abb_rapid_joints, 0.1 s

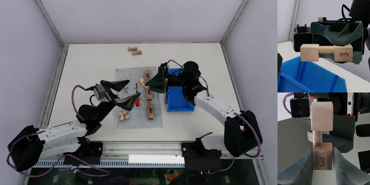R joints 25 76 44 31 -65 107, 213 -25 305, 2 100 -1, -31 0 -95, 19. L joints -52 57 17 70 -1 -16, 195 42 317, 55 -67 50, -83 -50 24, 87. Camera -173 1 948, 48 2 -88, 1 -100 -2
T_ROB_R: MoveAbsJ [24.5,76.0,44.0,30.8,-64.6,107.2], vmax, fine, tool0;
T_ROB_R: g_MoveTo 18.6;
T_ROB_L: MoveAbsJ [-52.3,56.8,16.5,70.2,-0.9,-15.5], vmax, fine, tool0;
T_ROB_L: g_MoveTo 86.8;

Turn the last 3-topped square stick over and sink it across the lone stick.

T_ROB_R: MoveAbsJ [24.6,75.5,44.2,30.6,-64.1,107.0], vmax, fine, tool0;
T_ROB_R: g_MoveTo 0.0;
T_ROB_L: MoveAbsJ [-51.9,56.8,16.6,69.4,-0.2,-15.8], vmax, fine, tool0;
T_ROB_L: g_MoveTo 87.2;
